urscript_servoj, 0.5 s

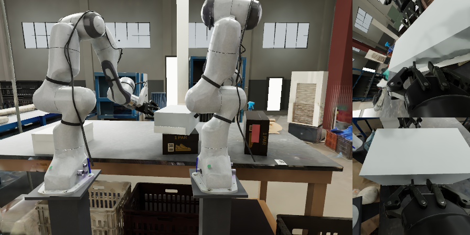R joints 14 -17 -28 -154 47 131 58, 416 -276 204, 19 64 -75, 96 -28 0, 44. L joints -13 8 -11 -137 -105 133 13, 477 -54 201, 21 -88 -42, -68 18 -71, 44. Camera -883 -130 437, 98 -2 -19, -2 -100 0
servoj([0.2373, -0.2978, -0.4841, -2.6877, 0.8214, 2.2926, 1.0043]) # right
rq_move(129) # right
servoj([-0.2198, 0.1371, -0.1968, -2.3939, -1.8306, 2.3213, 0.2297]) # left
rq_move(128) # left

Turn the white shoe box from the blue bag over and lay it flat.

servoj([0.2563, -0.3439, -0.4347, -2.5821, 0.7556, 2.1094, 1.1877]) # right
servoj([-0.2368, 0.0412, -0.2226, -2.3744, -1.6886, 2.2672, -0.0056]) # left
rq_move(127) # left
